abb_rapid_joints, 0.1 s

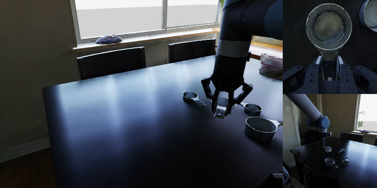R joints -191 -83 128 -133 -88 45, 437 61 123, -4 4 -100, -83 -55 1, 25. Camera 121 490 414, 79 -42 -45, -47 -88 -2
MoveAbsJ [-191.0,-82.7,128.1,-132.7,-87.8,45.3], vmax, fine, tool0;
g_MoveTo 24.6;

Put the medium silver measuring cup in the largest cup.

MoveAbsJ [-200.6,-89.6,135.6,-131.6,-88.1,24.4], vmax, fine, tool0;
g_MoveTo 0.0;
